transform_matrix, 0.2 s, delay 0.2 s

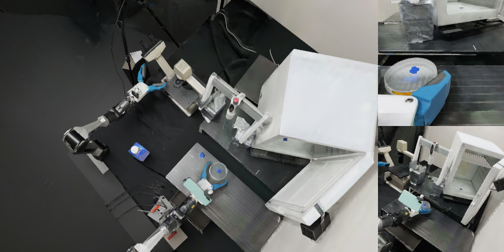R 342 3 14, 97 -5 -24, -5 -100 0, 107. Camera 198 68 1409, 15 15 -98, 71 -71 0
matrix: 0.236 -0.047 0.971 0.342 -0.014 -0.999 -0.045 0.003 0.972 -0.003 -0.237 0.014; gripper: 0.107

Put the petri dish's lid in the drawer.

matrix: 0.203 -0.049 0.978 0.344 -0.010 -0.999 -0.048 0.002 0.979 0.000 -0.204 0.027; gripper: 0.108
